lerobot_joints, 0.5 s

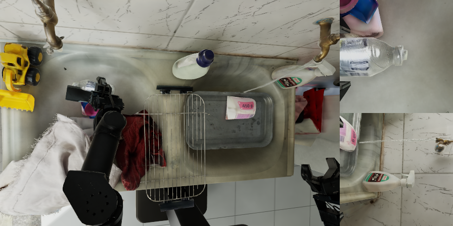R joints 75 -22 -31 -148 -36 1 5, 269 -334 180, 96 15 -25, 15 -99 -2, 107. L joints 129 141 87 -45 160 -15 33, 532 467 -134, 35 31 -88, 93 -25 28, 71. Camera 444 324 717, -2 -21 -98, 0 -98 21
{"right_j1.pos": 75.1, "right_j2.pos": -22.2, "right_j3.pos": -31.4, "right_j4.pos": -147.9, "right_j5.pos": -36.2, "right_j6.pos": 1.1, "right_j7.pos": 4.7, "right_grip.pos": 100, "left_j1.pos": 128.5, "left_j2.pos": 141.3, "left_j3.pos": 86.6, "left_j4.pos": -45.5, "left_j5.pos": 160.1, "left_j6.pos": -14.7, "left_j7.pos": 32.6, "left_grip.pos": 67}

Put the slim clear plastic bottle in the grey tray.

{"right_j1.pos": 75.1, "right_j2.pos": -22.2, "right_j3.pos": -31.4, "right_j4.pos": -147.9, "right_j5.pos": -36.2, "right_j6.pos": 1.1, "right_j7.pos": 4.7, "right_grip.pos": 100, "left_j1.pos": 128.8, "left_j2.pos": 142.4, "left_j3.pos": 86.4, "left_j4.pos": -43.6, "left_j5.pos": 160.2, "left_j6.pos": -14.3, "left_j7.pos": 32.2, "left_grip.pos": 17}
